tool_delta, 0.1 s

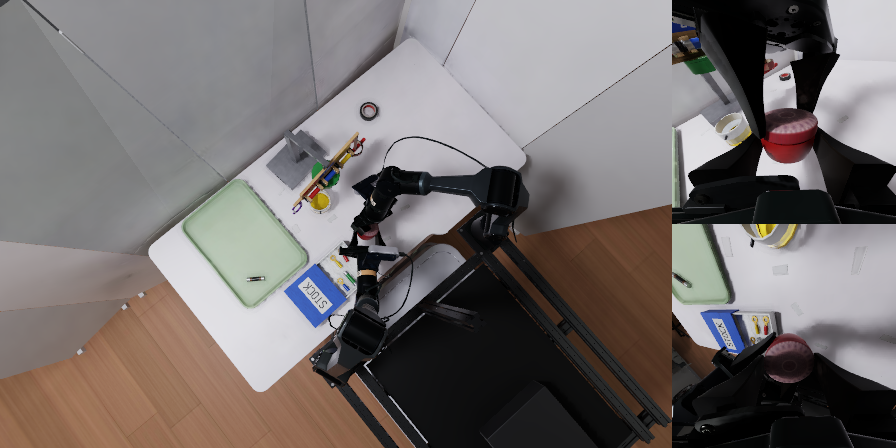R 97 1150 155, -18 91 -38, 76 37 54, 63. L 93 1177 141, 2 33 95, 98 17 -7, 61. Camera 1284, 0 99 14, 100 0 0

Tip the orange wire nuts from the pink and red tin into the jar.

R502499479500502499460 L485500498500498500459
